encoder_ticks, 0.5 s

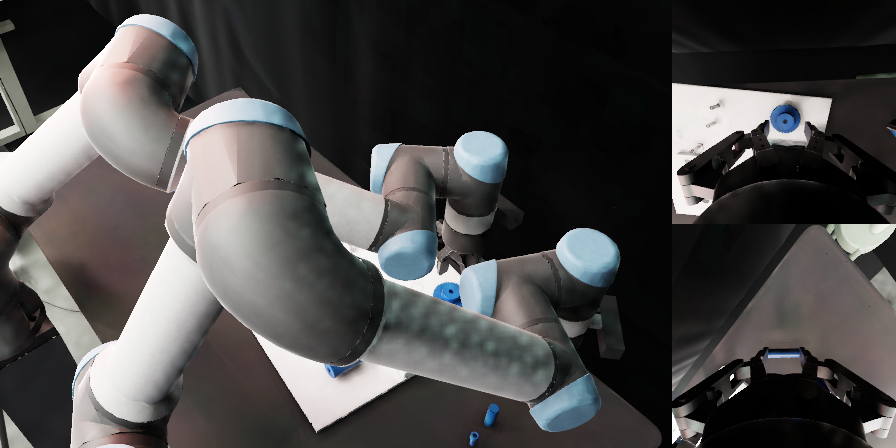R joints -209 -60 100 -130 -90 21, 600 -433 54, 0 -1 -100, -77 -64 1, 47. L joints -226 -41 63 -112 -90 -41, 634 -229 68, 0 -1 -100, -9 -100 1, 56. Camera 15 -612 967, 45 51 -74, 75 -66 0
-333,1360,3186,573,1021,2286,47,-529,1577,2770,770,1018,1578,56

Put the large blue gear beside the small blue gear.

-333,1360,3186,573,1021,2286,7,-529,1580,2769,770,1019,1578,56
